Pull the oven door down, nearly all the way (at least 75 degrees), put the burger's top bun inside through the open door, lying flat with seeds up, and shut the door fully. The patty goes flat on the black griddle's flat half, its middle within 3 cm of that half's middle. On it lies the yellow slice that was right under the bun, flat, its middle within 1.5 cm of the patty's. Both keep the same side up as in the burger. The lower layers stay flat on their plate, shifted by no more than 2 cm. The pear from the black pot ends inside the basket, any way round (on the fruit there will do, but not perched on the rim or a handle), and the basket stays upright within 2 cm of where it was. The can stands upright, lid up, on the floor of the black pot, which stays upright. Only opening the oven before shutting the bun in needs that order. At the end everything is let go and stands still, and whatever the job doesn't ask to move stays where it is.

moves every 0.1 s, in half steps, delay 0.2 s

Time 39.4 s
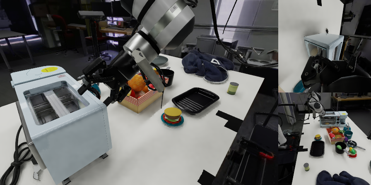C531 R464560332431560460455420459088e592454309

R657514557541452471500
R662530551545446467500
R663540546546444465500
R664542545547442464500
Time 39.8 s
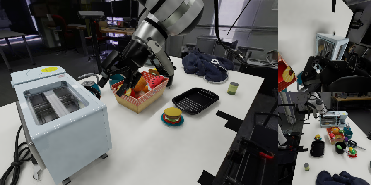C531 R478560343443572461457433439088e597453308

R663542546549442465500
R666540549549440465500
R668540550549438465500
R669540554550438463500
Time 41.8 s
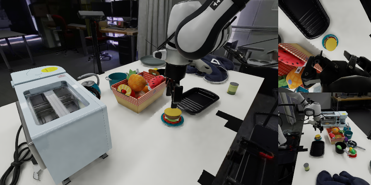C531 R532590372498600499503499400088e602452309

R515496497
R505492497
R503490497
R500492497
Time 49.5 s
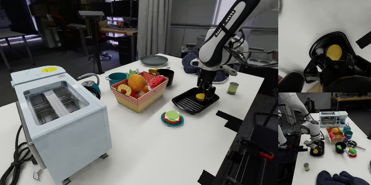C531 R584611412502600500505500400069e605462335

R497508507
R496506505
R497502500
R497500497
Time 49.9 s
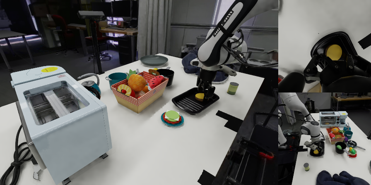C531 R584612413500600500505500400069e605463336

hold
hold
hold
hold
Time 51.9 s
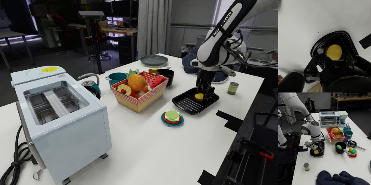C531 R583612413500600499506499400072e605463336

R500496503
R499496504
R499496504
hold
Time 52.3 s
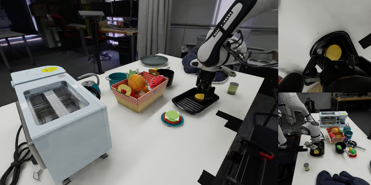C531 R583612413500600499505499400078e605463336

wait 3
R501490498
R501478496
R501446496
R502418491
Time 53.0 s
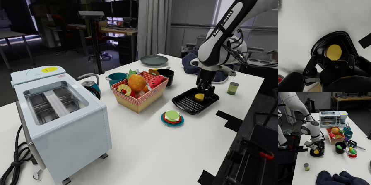C531 R583611413500600500505500400078e606462335

R498404496498506499500
R494400501498514499500
R485422509497532497500
R476446517495546496500
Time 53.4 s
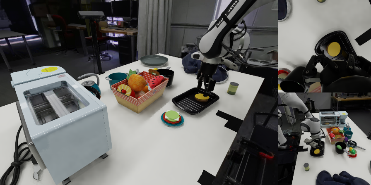C531 R583602415499600501503501400078e607459331

R467466528495558496500
R462478538495568496500
R460484547495572496494
R459488551493576497494
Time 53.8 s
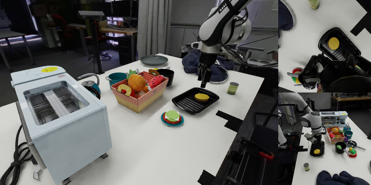C531 R579592417498600502478502402078e608456326

R458492556493576497494
R455494559493578497500
R455494559494578498500
R452494559494578498500
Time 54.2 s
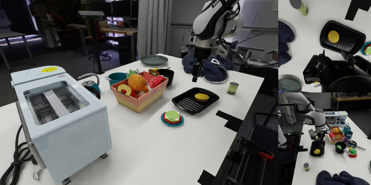C531 R574587423498600502443501418071e606457327

R454494558494578498500
R454494558493578497500
R454494558493578497495
R452494559493578497495
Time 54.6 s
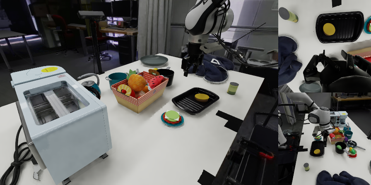C531 R567584431498600503415500448071e602460330

R452494559494580495494
R454496561494580495500
R452496559494578495500
R451498561494578495500
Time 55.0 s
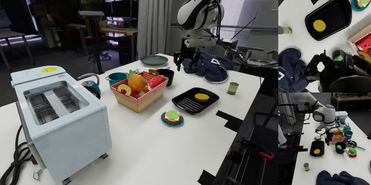C531 R561580438498600502401498486065e598464334

R444502570494574495500
R436508580494570495500
R430520587494548495500
R425534594495530493500
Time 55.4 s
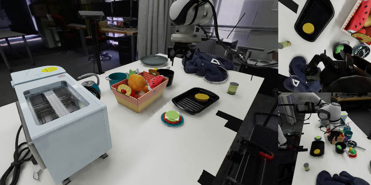C531 R554577446498600502403497526064e593469338

R436540582495516493500
R449542570495508493500
R468538549495504493500
R484530536495502496500
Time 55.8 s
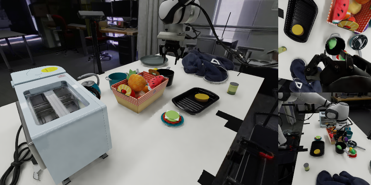C531 R544577456498600502409497542064e587479345

R494522523495500496500
R500516513494500498500
R501514506494500498500
R500516503494500498500
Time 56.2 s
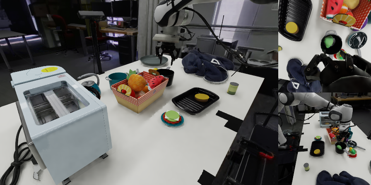C531 R541580461499600502410498543064e584487350

R502516501494500498500
R500516503
R499512504
R499504504
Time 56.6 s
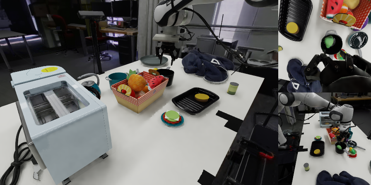C531 R541580461499600501410499543064e584488351

hold
R500496500
R500494497
R500498497
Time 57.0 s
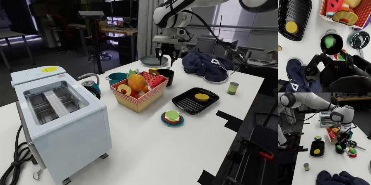C531 R541582462500600500410500543064e584490352

R501498496
R501498496
R501498496
R501498496
R501498496
R501498496
R501498496
R501498496
R501498496
R501498496
R501498496
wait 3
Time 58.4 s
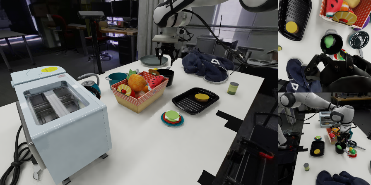C531 R541582462500600500410500543064e584490352

hold
hold
hold
hold
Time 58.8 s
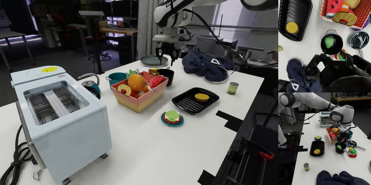C531 R541581462500600500410500543064e584490352

hold
R497510495
R494520488501502498500
R489548476501506498500
R484568466503510500500
R486584473503508500500
R491590482503506500500
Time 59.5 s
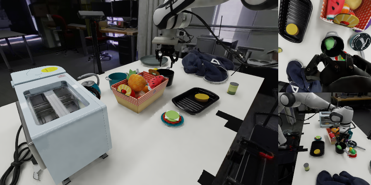C531 R540585459500600498410501544064e584489351

R497576495
R499564504
R500548510
R497534513
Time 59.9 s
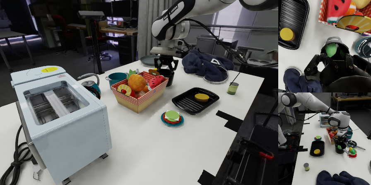C531 R539596454500600498411502546064e582490350

R496522515
R495514516
R493512515
R493512515
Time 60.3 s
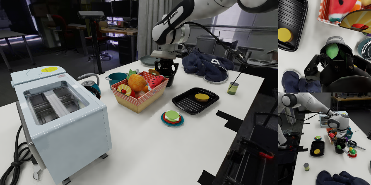C531 R540600454501600498411502546064e582491351

R494512513
R497510510
R495506509
R497502507
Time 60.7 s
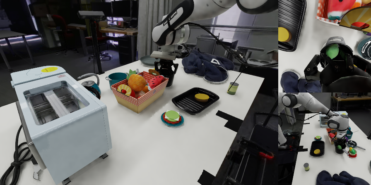C531 R539601455500600499412500547064e581491351

R498502506
R499502504
hold
hold
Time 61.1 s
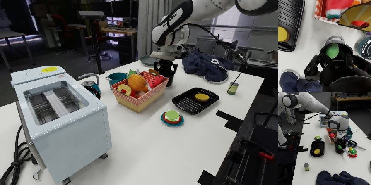C531 R539601455500600500412500547064e581492351

hold
R504502498
R504502498
R504502498
R504502498
R504502498
R504502498
R503502497
R503502497500500500460
R503502497500500500460
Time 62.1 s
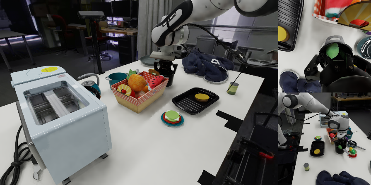C531 R539601456500600500412500547064e581493351

R503500497500500500460
R501500496500500500460
R501500496500500500460
R501500496500500500460
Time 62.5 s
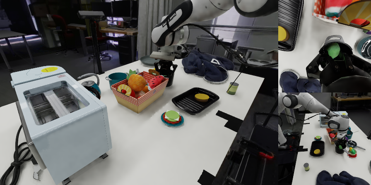C531 R539602456500600500412500547048e581493351

R501500496500500500460
R501500496
R501500496
R501500496
R501500496
R502490494
R503478493
R503448490
R504416488
R500376487
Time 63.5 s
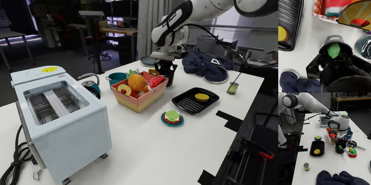C531 R539602456500600500412500547048e581492351

R494344485
R480322474
R468312464498498499490
R446326446
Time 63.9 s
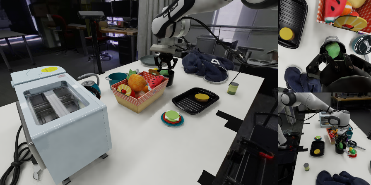C531 R538589456499600500412499547048e582487348

R430344434501496496490
R410386415501494496490
R396420403502494494490
R399460406502494494490
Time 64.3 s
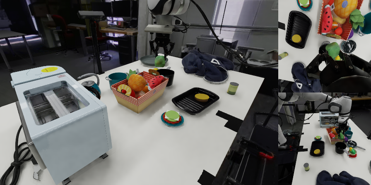C531 R528566448498600499411498546048e582479342

R408486410501494496490
R443522436501496496490
R470546463
R498564493
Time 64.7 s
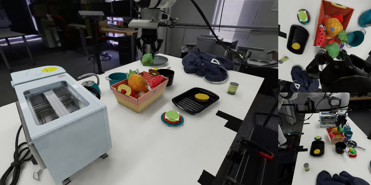C531 R510562434499600499410500543048e578477336

R508578512
R509572518
R506560515
R502546510
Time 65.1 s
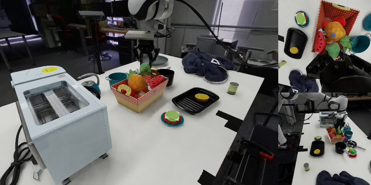C531 R509574430501600498410501543048e575478335

R502540507
R499532507
R497526507
R494514508502496504490
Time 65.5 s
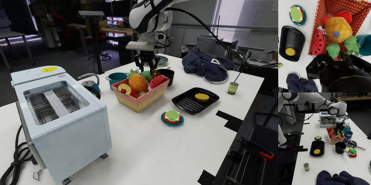C531 R510584431502600499410502543048e574481337

R492502507502496504490
R491492508503496505490
R491488508503496505490
R492486509503496505490
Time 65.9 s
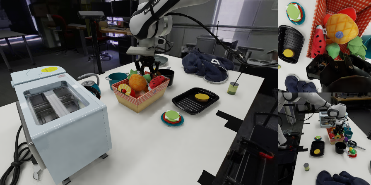C531 R510589431503600499410503543048e573482337

R492486509503496505490
R492486509502496504490
R494486508502496504490
R495486506
